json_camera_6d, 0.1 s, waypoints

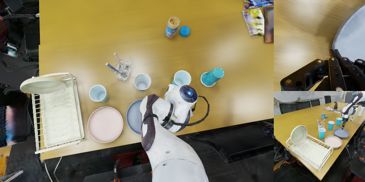R 136 106 809, -12 29 95, -88 42 -24, 4. Camera 864, -2 -22 -98
{"arm": {"position": [0.136, 0.106, 0.809], "rotation": [0.465, 0.862, -0.203, -0.877, 0.416, -0.242], "gripper": 0.004}}

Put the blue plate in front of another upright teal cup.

{"arm": {"position": [0.140, 0.101, 0.812], "rotation": [0.473, 0.859, -0.196, -0.872, 0.424, -0.246], "gripper": 0.000}}
